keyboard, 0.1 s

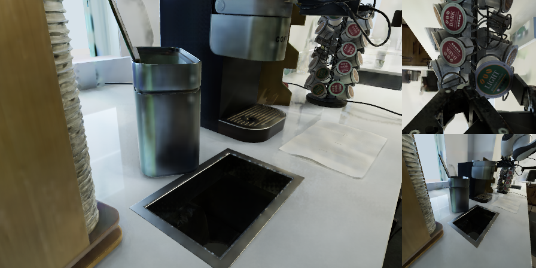R 407 -16 892, 48 47 74, -84 0 55, 49. Camera 297, 2 42 91, 100 -4 0

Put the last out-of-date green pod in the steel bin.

> x10
